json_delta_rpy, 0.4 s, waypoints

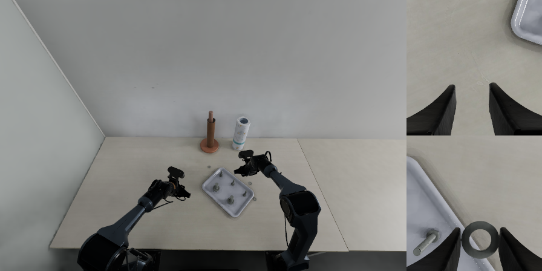R 415 -197 92, 29 6 -95, 18 -98 -1, 37. L 299 165 135, 41 -18 -89, -40 -92 0, 32. Camera -61 43 952, 66 0 -75, 0 -100 0

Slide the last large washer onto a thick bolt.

{"right": {"position": {"x": -114.5, "y": 85.9, "z": 17.0}, "rotation": {"roll": -0.3, "pitch": -0.9, "yaw": 13.8}, "grip": 0.32}, "left": {"position": {"x": 0.0, "y": 0.3, "z": 0.0}, "rotation": {"roll": 0.1, "pitch": 0.0, "yaw": 0.0}, "grip": 0.33}}
